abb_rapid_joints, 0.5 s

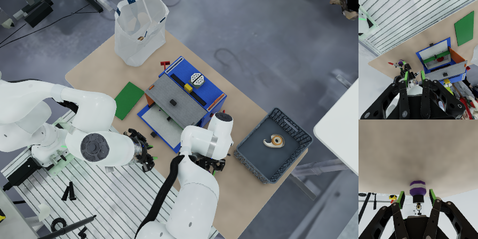R joints 22 12 -2 -119 -5 98 -7, 408 -287 37, -45 -25 -86, 49 -87 -1, 68. L joints -88 -10 22 -112 17 115 134, 285 -90 293, 27 -14 -95, 46 89 0, 37. Camera 255 -259 1183, 21 20 -96, 68 -73 0
T_ROB_R: MoveAbsJ [21.8,12.3,-1.8,-118.7,-4.9,98.5,-6.7], vmax, fine, tool0;
T_ROB_R: g_MoveTo 67.6;
T_ROB_L: MoveAbsJ [-87.6,-10.3,21.8,-111.9,17.1,115.1,134.4], vmax, fine, tool0;
T_ROB_L: g_MoveTo 36.5;

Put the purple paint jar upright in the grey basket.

T_ROB_R: MoveAbsJ [21.6,12.2,-2.0,-121.1,-4.9,101.3,-6.8], vmax, fine, tool0;
T_ROB_R: g_MoveTo 14.4;
T_ROB_L: g_MoveTo 36.8;
